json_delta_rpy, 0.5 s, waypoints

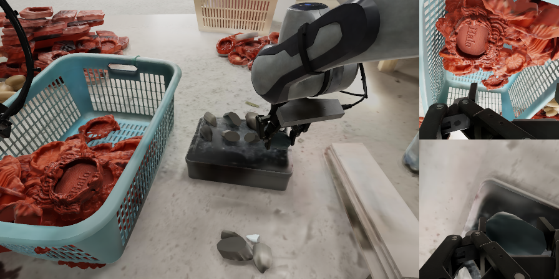R 544 -176 163, 2 -2 -100, -16 99 -3, 62. L 344 366 390, 47 1 -88, -2 100 0, 88. Camera -4 36 672, 75 -4 -66, -5 -100 0

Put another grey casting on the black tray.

{"right": {"position": {"x": 67.6, "y": -23.1, "z": -30.6}, "rotation": {"roll": 1.2, "pitch": 1.2, "yaw": 0.9}, "grip": 0.24}}
